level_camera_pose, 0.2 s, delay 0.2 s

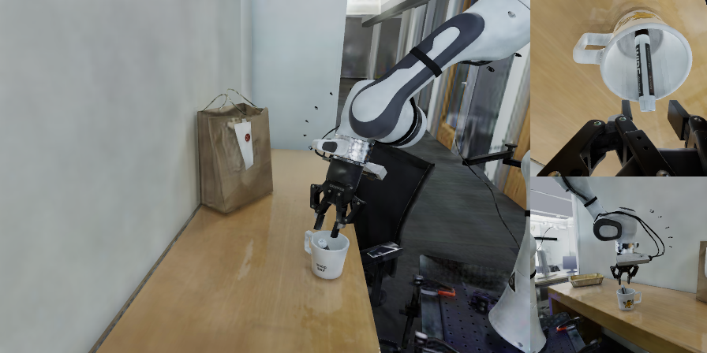R 151 397 687, -26 94 -23, 71 2 -70, 43. Camera 529, 1 36 93, 100 -2 0
R538599422474594477571502430043

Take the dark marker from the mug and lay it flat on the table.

R536606420479594473578500438043
